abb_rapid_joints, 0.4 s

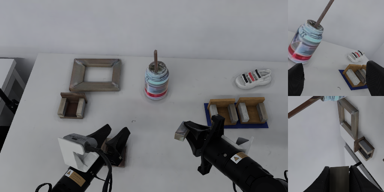R joints 46 68 -35 54 -9 62, 273 -53 219, 73 57 -37, -51 9 -85, 17. L joints -42 66 -12 -16 -47 -25, 267 124 194, 87 -48 -8, -37 -76 54, 60. Camera -5 38 762, 56 3 -83, 6 -100 0
T_ROB_R: MoveAbsJ [45.9,67.9,-35.5,53.6,-9.3,62.3], vmax, fine, tool0;
T_ROB_R: g_MoveTo 16.6;
T_ROB_L: MoveAbsJ [-41.8,66.3,-11.6,-16.4,-47.5,-25.3], vmax, fine, tool0;
T_ROB_L: g_MoveTo 60.3;

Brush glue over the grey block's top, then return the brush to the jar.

T_ROB_R: MoveAbsJ [52.6,64.8,-26.7,34.0,-44.2,102.7], vmax, fine, tool0;
T_ROB_R: g_MoveTo 0.0;
T_ROB_L: MoveAbsJ [-36.7,93.2,-31.6,-18.1,-51.6,0.1], vmax, fine, tool0;
T_ROB_L: g_MoveTo 59.6;
